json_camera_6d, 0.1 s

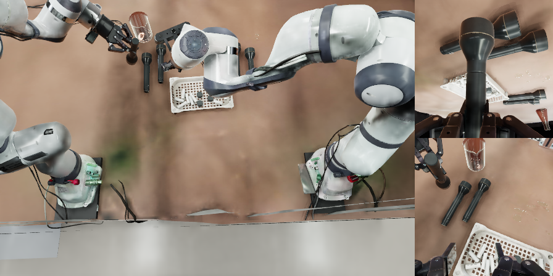R -111 -279 973, -23 -15 96, 89 -44 14, 54. L -310 -374 1104, 69 45 57, 39 -89 24, 22. Camera 1112, -1 -31 -95
{"right": {"position": [-0.111, -0.279, 0.973], "rotation": [-0.398, -0.888, -0.230, 0.889, -0.435, 0.143], "gripper": 0.054}, "left": {"position": [-0.310, -0.374, 1.104], "rotation": [-0.618, -0.058, 0.784, 0.386, -0.891, 0.238], "gripper": 0.022}}

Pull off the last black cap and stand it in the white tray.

{"right": {"position": [-0.152, -0.276, 0.972], "rotation": [-0.410, -0.861, -0.301, 0.873, -0.467, 0.145], "gripper": 0.054}, "left": {"position": [-0.291, -0.345, 1.093], "rotation": [-0.610, -0.209, 0.764, 0.580, -0.775, 0.251], "gripper": 0.000}}
